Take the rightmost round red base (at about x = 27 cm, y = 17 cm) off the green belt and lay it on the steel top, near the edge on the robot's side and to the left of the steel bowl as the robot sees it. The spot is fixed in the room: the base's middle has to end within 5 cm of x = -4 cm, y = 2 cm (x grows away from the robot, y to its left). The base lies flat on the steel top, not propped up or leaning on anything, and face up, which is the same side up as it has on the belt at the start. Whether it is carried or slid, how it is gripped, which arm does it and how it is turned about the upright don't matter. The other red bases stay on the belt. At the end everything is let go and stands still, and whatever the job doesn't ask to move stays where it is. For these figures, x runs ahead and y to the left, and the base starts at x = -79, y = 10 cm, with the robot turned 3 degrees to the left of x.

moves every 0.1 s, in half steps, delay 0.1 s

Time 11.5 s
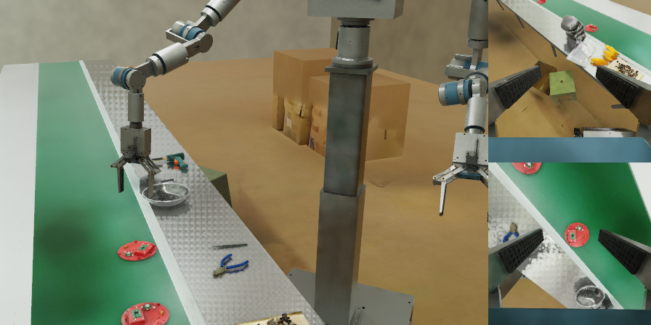C520 R420663620496600495405498531092e466550686 L627631514473569432408502538092e688570645 E500552

R512500558518500486500e478470479
R512498543512500488500e485476485
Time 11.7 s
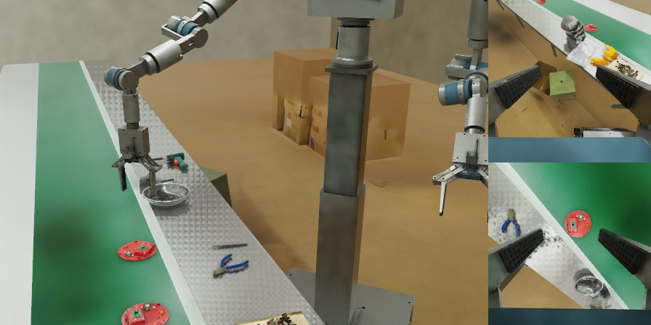C520 R421664627503600502405502530092e463546683 L627631514473569432408502538092e688570645 E500552

R509496525508500492500e490486491
R504498509e497494497
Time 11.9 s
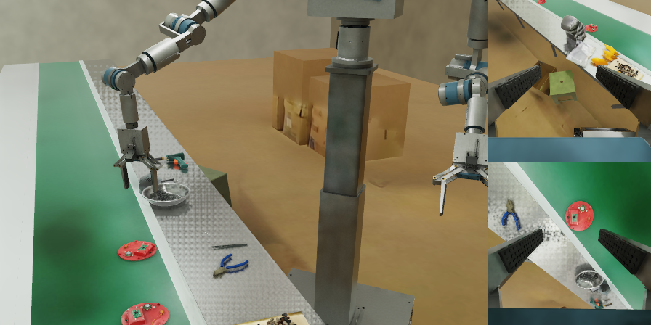C520 R422664631506600506405504530092e461544682 L627631514473569432408502538092e688570645 E500552

hold
hold
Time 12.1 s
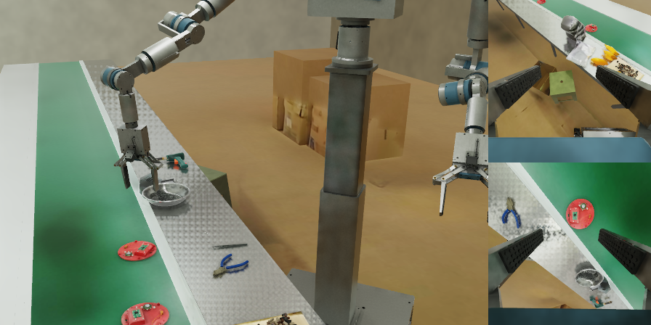C520 R423663632507599507405504530092e461543681 L627631514473569432408502538092e688570645 E500552

hold
hold
R500512500500500500486
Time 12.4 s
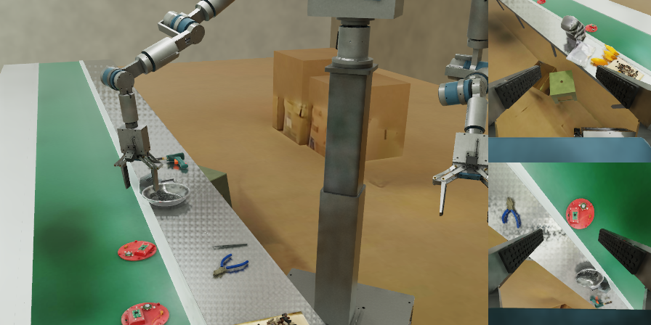C520 R423663632507599507405505530092e461543681 L627631514473569432408502538092e688570645 E500552

R498524501500500500486
R497526499498500501490
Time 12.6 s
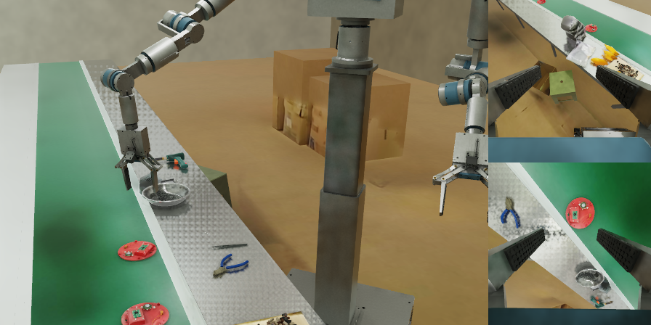C520 R423665633507599508405505531083e460541680 L627631514473569432408502538092e688570645 E500552

R497524497
R499526498e495464463
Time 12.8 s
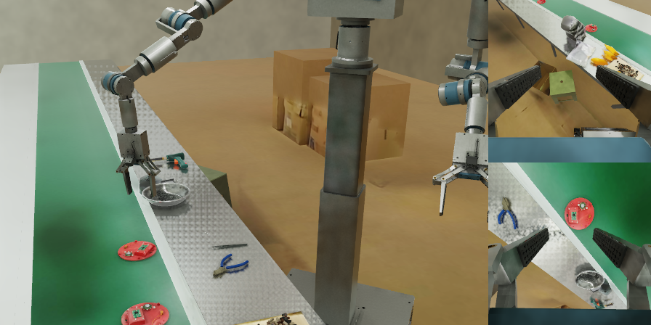C520 R422668633507599507405504531078e459539677 L627631514473569432408502538092e688570645 E500552

R497524493e500500476
R497526497
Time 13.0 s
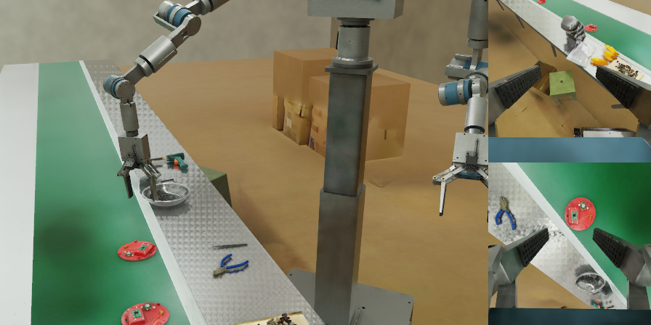C520 R422671633507600507405504531078e459536674 L628630514474569432408502538092e688571644 E500552

R498532501 L500504500
R498520501
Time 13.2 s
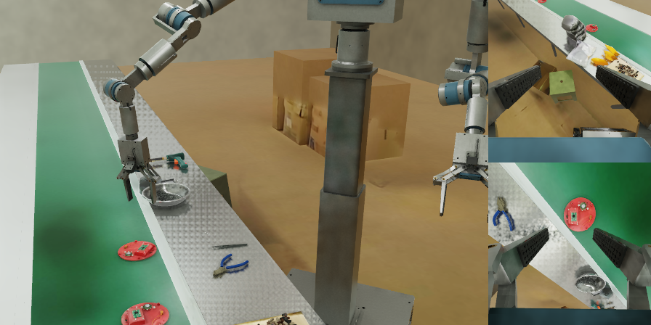C520 R422674633507600507405504531078e459538673 L628631514474569432407502538092e688574644 E500552

R498520501e505522502 L500494500
R498526501e505532502 L500490500
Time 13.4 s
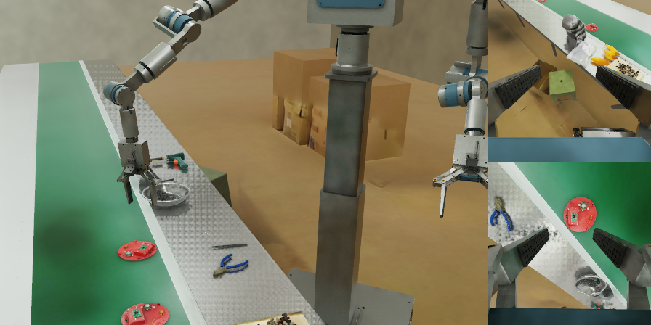C520 R422676633507600507405504531078e459541673 L628632514474569432407502537092e688576644 E500552

R499532498498498501500 L500492500
R499532498 L501494502
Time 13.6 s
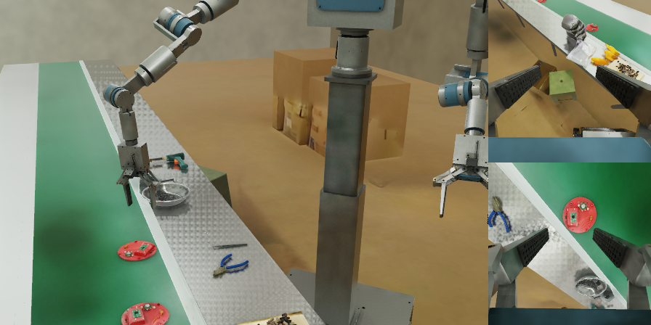C520 R421678632506600506405504530078e459543673 L628632514474569432407502538092e688578644 E500552

R500530500499500503500 L501492502
R498532501 L500494500
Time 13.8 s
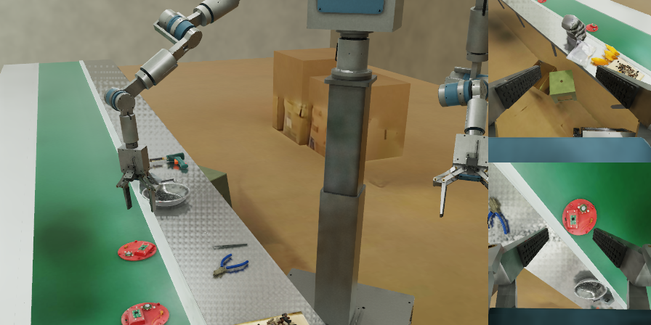C520 R421681632506600506405504530078e460546673 L628632514474569432407502538092e688580644 E500552

R498530501496500502500 L500490500
R499532498 L500494500
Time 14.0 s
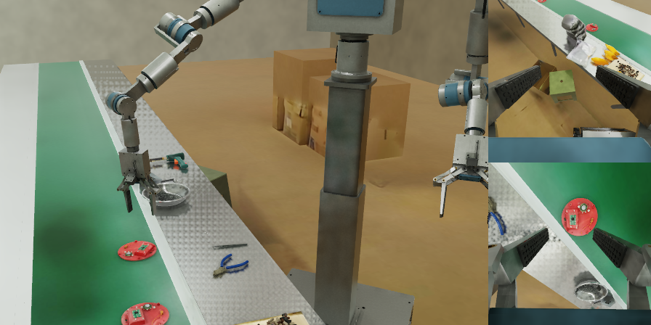C520 R421684632505600505405503530078e460548674 L628632514474569432407502538092e688582643 E500552

R500520500 L500492500
R500522500499498503500 L500496500
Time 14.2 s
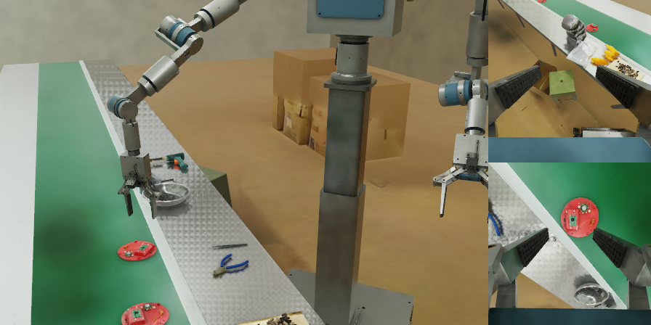C520 R421687632505600505405503530078e460550674 L628632514474569432407502538092e688583643 E500552

R498526501 L500494500
R498530501 L500494500
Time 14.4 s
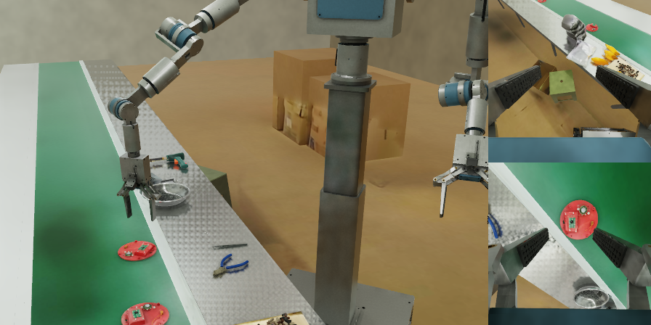C520 R420688632504600503404502529078e460552674 L628632514474569432407502538092e688585643 E500552

R500532500498500501500
R500532500e516526502 Le501506497
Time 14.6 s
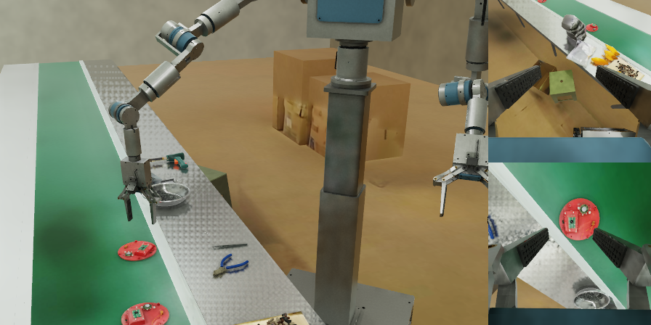C520 R420691632503600503404502529078e461555675 L628632514474569432407502538092e688587642 E500552

R498530501496500502500e513530501 L501494502
R499530498 L500492500e499516494
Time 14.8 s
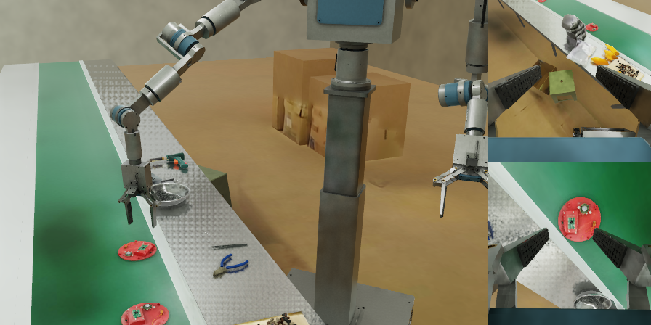C520 R421695633503600503404502529078e462558675 L628632514474569432407502538092e688589641 E500552

R500530500 L500492500
R498520501499500503500 L500494500
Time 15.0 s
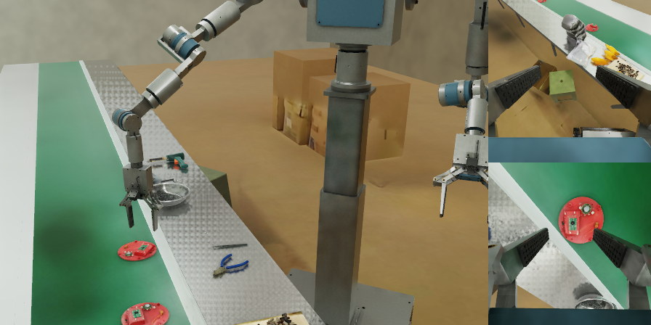C520 R421698632503600502404502529078e462560675 L628632514474569432407502538092e688590641 E500552

R500520500 L500496500
R500522500 L500490500
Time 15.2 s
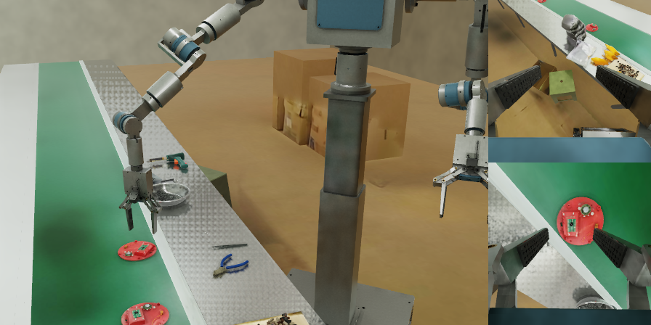C520 R420700632502600501404501529078e462562675 L628632514474569432407502538092e688592640 E500552

R499526498 L501496502
R500526500
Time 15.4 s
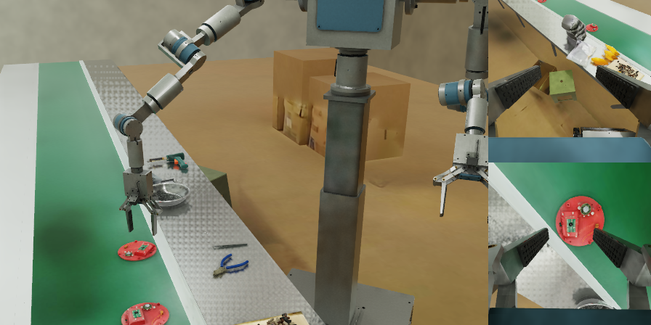C520 R420702632502600501404501529078e462564676 L628632514474569432407502538092e688593640 E500552

R500524500498498501500 L500496500
R500520500 L500494500e498506496
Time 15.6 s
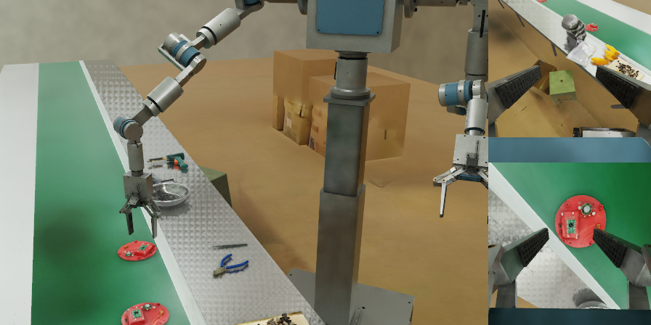C520 R420704632501600501404501529078e462566676 L628632514474569432407502538092e688595639 E500552

R501518502 L500492500
R501516497 L500492500
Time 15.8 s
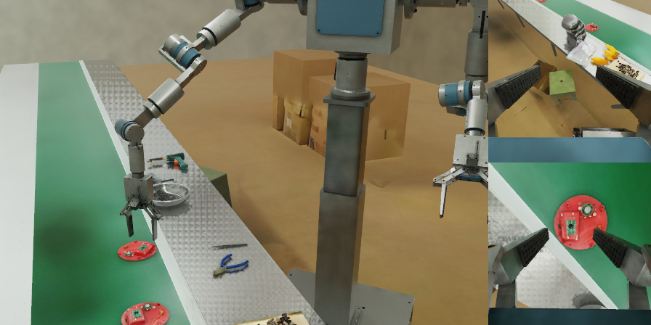C520 R420706633501600500404501528078e463567676 L628632514474569432407502538092e688596639 E500552

R499516498
R500514500 L500496500
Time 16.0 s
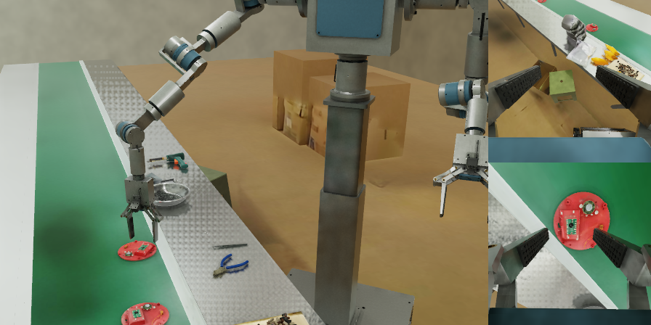C520 R420708633501600500404501528078e463569676 L628632514474569432407502538092e688598638 E500552

R500514500e508520503
R500512500 L501494502
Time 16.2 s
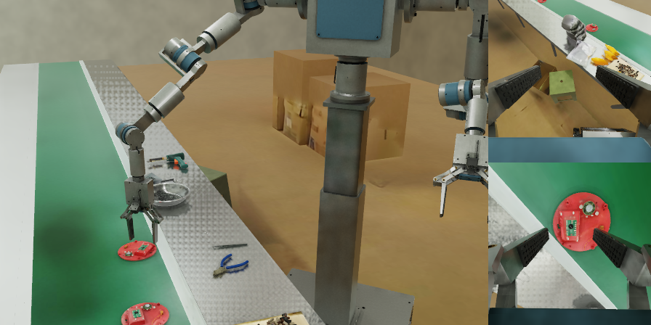C520 R420709633501600500404501529078e463570676 L628632514474569432407502538092e688599638 E500552

R499512498499500503500 L500496500
R500510500
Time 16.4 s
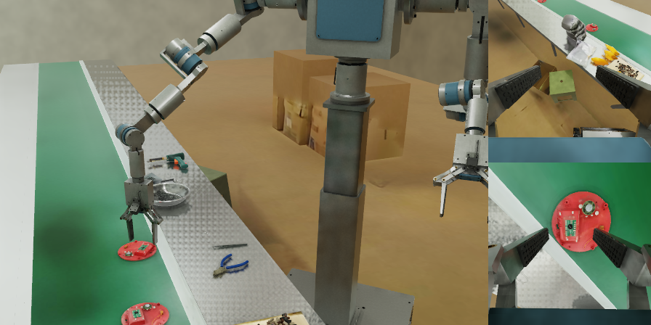C520 R420710633501600500404501528078e464572676 L628632514474569432407502538092e688600637 E500552

R502508499 L500496500
R502508499
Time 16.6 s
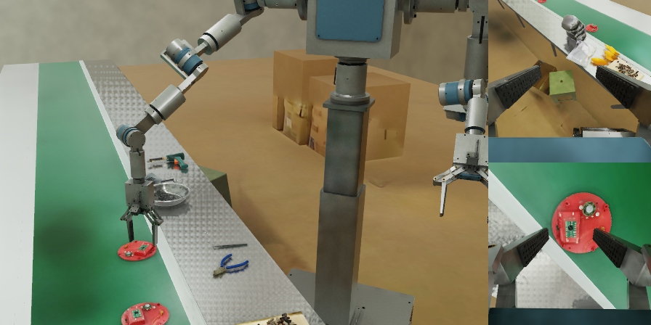C520 R420711632500600500404500528078e464572676 L628631514474569432407502538092e688600637 E500552

R502508499
R500508500
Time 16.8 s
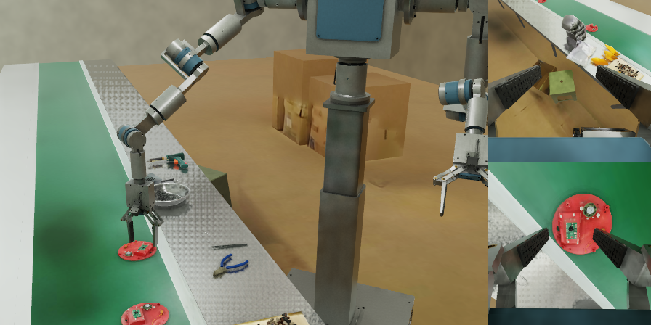C520 R420711632500600499404500528078e464572676 L628631514474569432407502538092e688600637 E500552

R499510498
R500508500
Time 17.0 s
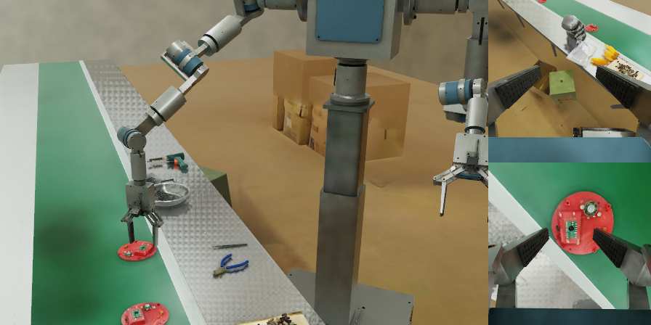C520 R420712632500600500404500528078e464573676 L628631514474569432407502538092e687601637 E500552

R500510500
R500508500
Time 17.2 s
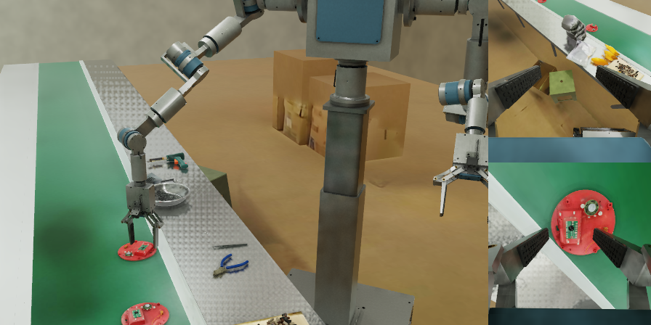C520 R420713633500600500404500529078e464574676 L628631514474569432407502538092e687602637 E500552

R499508498
R499508498
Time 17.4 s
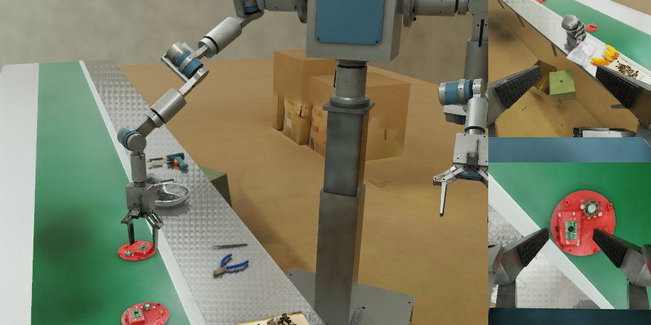C520 R420714632500600500404500529078e464575676 L628631514474569432407502538092e687602636 E500552

R500504500
hold
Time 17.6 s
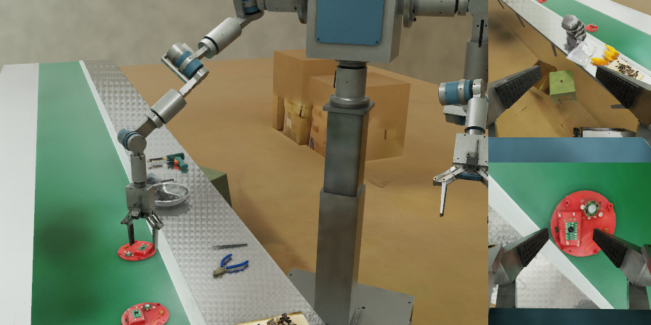C520 R420714632500600499404500529078e464575676 L628631514474569432407502538092e687602636 E500552

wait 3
R500504500
R503508501
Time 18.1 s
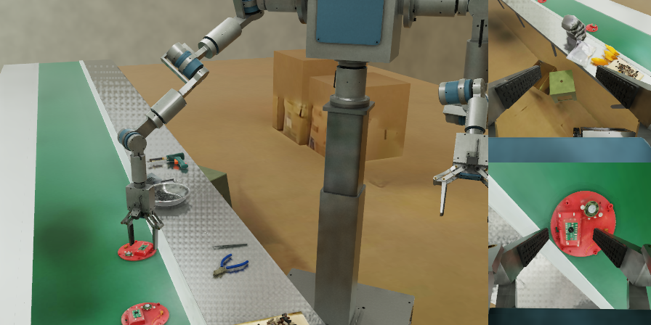C520 R420714632500600499404500529078e464575676 L628631514474569432407502538092e687603636 E500552

R503508501
hold
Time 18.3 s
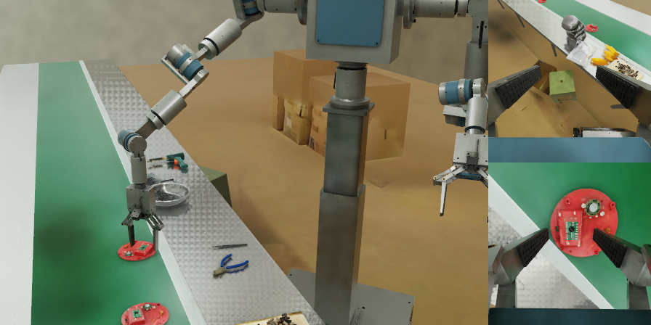C520 R421715632500600500404500529078e464576676 L628631514474569432407502538092e687603636 E500552

hold
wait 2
R500502500500500500460
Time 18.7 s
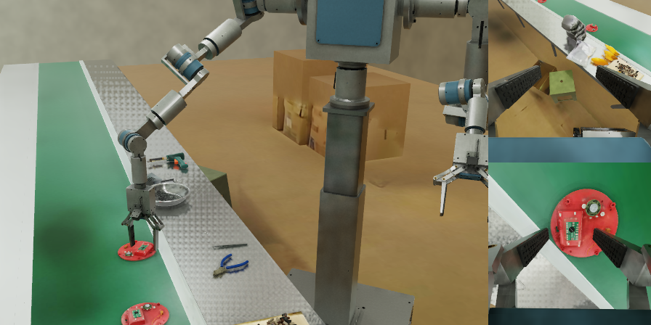C520 R421715632500600500404500528078e464576676 L628631514474569432407502538092e687603636 E500552

R500502500500500500460
R500500500500500500460
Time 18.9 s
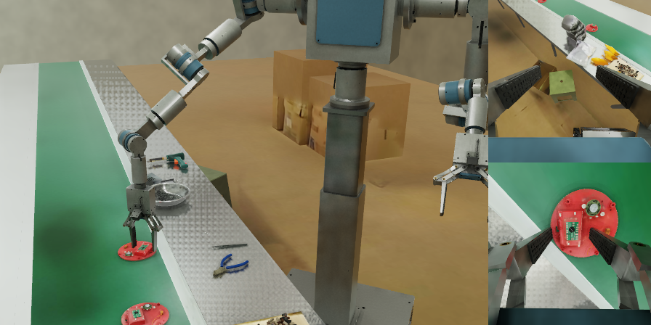C520 R421715632500600500404500528056e464576676 L628631514474569432407502538092e687603636 E500552

R500500500500500500474
R500502500500500500483
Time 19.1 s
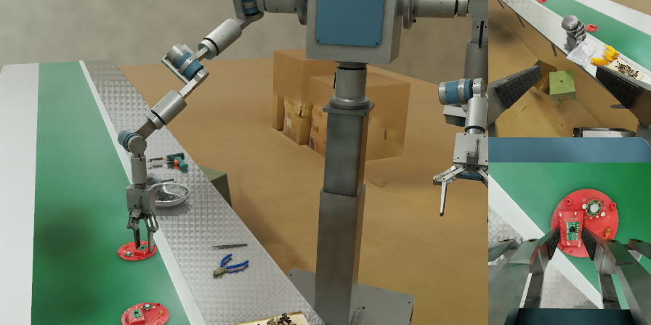C520 R421715632500600500404500528038e464576676 L628631514474569432407502538092e687603636 E500552

R500502500500500500483
R500502500500500500483
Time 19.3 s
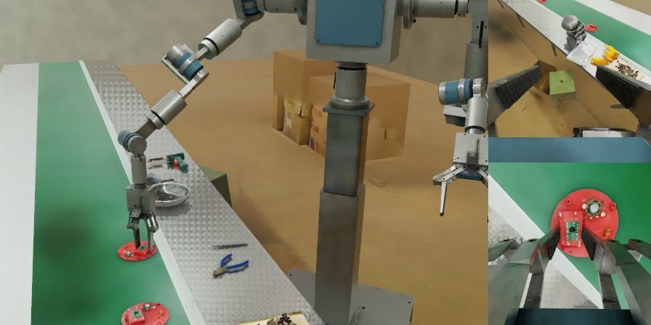C520 R421715632500600500404500528038e464576676 L628631514474569432407502538092e687603636 E500552

R500490500
R500478500
R500470500
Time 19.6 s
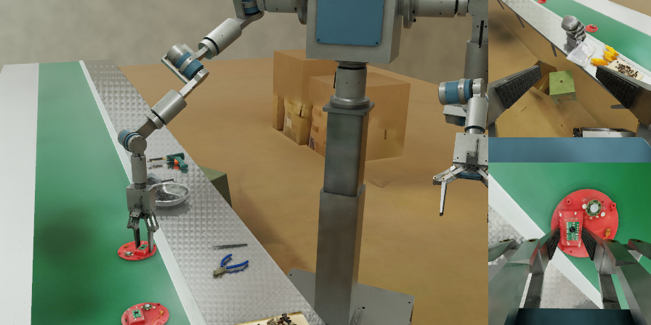C520 R421714633500600500404500528038e464575676 L627631514473569432408502538092e687602636 E500552

R500470500
R500470500
